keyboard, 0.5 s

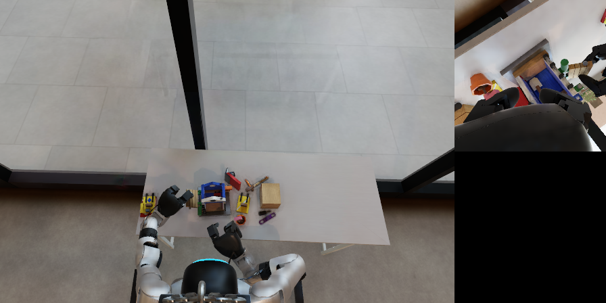R -6 1004 205, -19 64 75, -83 -51 22, 28, tips -20 70 129, -21 103 123, -51 43 53. L -130 1014 325, 62 57 55, 59 -79 16, 12, tips 19 73 123, 13 85 122, 47 33 51. Camera 1110, 1 89 45, 100 -2 0

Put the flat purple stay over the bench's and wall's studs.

R> d50 r8 s12 k7 e12 j15 z6 L> z2
